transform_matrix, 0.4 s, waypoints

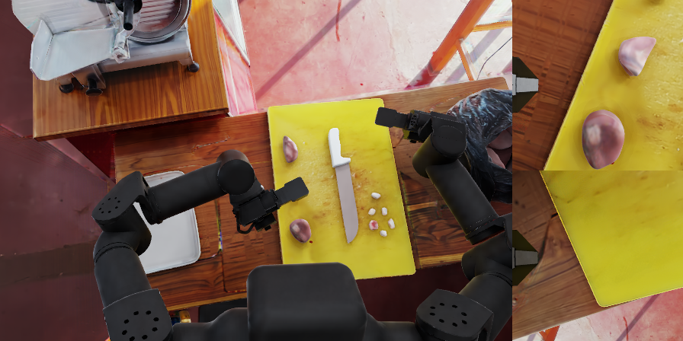R 569 -380 91, 37 -6 -93, 90 -22 38, 0. L 307 40 90, 7 -10 -99, -90 -44 -2, 0. Camera 64 57 1238, 31 0 -95, 0 -100 0
right matrix: 0.229 0.900 0.372 0.569 0.973 -0.223 -0.060 -0.380 0.029 0.375 -0.926 0.091; gripper: 0.000
left matrix: 0.439 -0.896 0.066 0.307 -0.891 -0.443 -0.097 0.040 0.116 -0.017 -0.993 0.090; gripper: 0.000

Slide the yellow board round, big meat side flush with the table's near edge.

right matrix: 0.207 0.908 0.365 0.576 0.978 -0.192 -0.079 -0.381 -0.002 0.373 -0.928 0.081
left matrix: 0.421 -0.906 0.048 0.305 -0.902 -0.424 -0.076 0.031 0.089 -0.011 -0.996 0.081
